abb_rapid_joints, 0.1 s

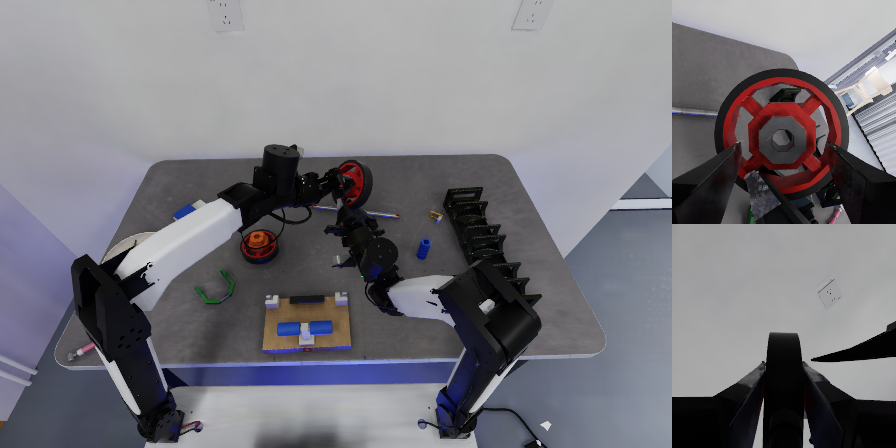R joints 36 95 38 70 15 -149, 407 -81 258, 93 32 18, -36 74 56, 24. L joints -38 104 96 -17 11 -38, 411 -69 307, 57 -71 -41, -38 -67 63, 63. Camera -126 -53 815, 64 -1 -76, -1 -100 0
T_ROB_R: MoveAbsJ [35.7,95.1,37.7,69.6,14.7,-149.2], vmax, fine, tool0;
T_ROB_R: g_MoveTo 23.7;
T_ROB_L: MoveAbsJ [-38.4,103.7,96.4,-16.8,11.2,-38.4], vmax, fine, tool0;
T_ROB_L: g_MoveTo 63.2;

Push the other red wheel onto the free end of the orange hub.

T_ROB_R: g_MoveTo 0.0;
T_ROB_L: MoveAbsJ [-38.7,105.9,98.3,-16.4,10.6,-39.1], vmax, fine, tool0;
T_ROB_L: g_MoveTo 64.1;
